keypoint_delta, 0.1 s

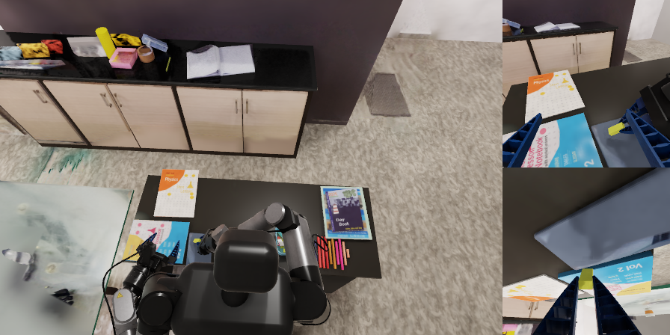R -223 1313 412, -51 82 26, -46 -1 -89, 17. L -337 1174 374, 31 26 91, 95 -1 -32, 101. Camera 1379, 1 85 53, 100 -1 0

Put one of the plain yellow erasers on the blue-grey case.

R500505500492500485506500513
